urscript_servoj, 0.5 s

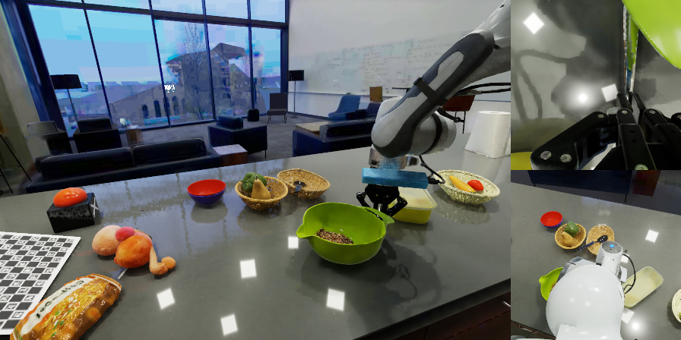R joints 8 7 -1 -140 10 143 40, 464 66 15, -8 7 -99, 67 74 0, 8. Camera 3 588 416, 89 -31 -35, -34 -94 -4
servoj([0.1324, 0.1217, -0.0152, -2.4443, 0.1670, 2.5004, 0.7043])
rq_move(233)

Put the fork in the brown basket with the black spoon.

servoj([0.1181, 0.1146, -0.0364, -2.3392, 0.1459, 2.3864, 0.6962])
rq_move(254)
